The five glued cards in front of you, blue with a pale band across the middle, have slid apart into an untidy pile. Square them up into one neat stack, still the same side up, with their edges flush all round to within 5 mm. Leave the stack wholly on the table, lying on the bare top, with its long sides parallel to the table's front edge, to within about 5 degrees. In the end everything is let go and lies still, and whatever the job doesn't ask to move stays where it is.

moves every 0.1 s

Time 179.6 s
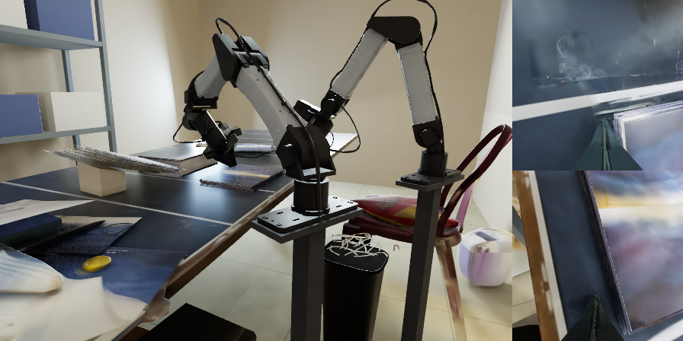C514 R525555479441571461426474562000 L484555498554581524579461452000

R502476502498518493500 L489476488491475505500
R498475507497519494500 L483473484492473507500
R497478510496519495500 L481470481494472508500
R496481513495519495500 L480469475495472507500
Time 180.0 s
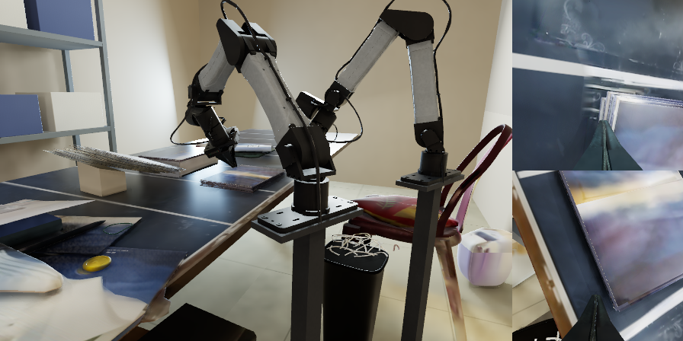C514 R528552480442575469437482576000 L485553491547585525588458477000

R493480516495519496500 L478471472495471507500
R490477520495519498500 L476474469495471507500
R487475522495519499500 L475476469496471507500
R487475523495519500500 L476477469496472507500
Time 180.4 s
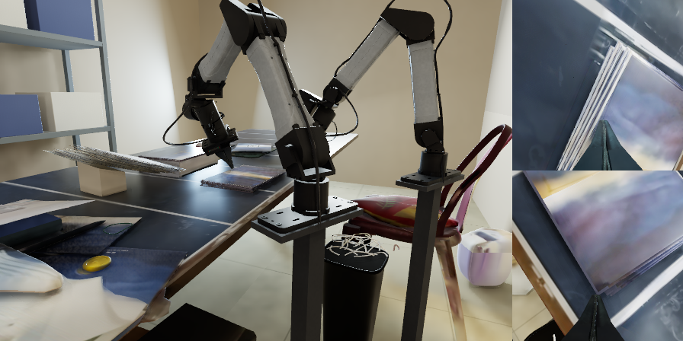C514 R528551484443578475451492587000 L483550479539588527591459506000

R487476522495519500500 L476477469496472507500
R486479521495519501500 L478479469496472506500
R485480521494519501500 L480481468496472506500
R482482520494519501500 L482483468496472505500
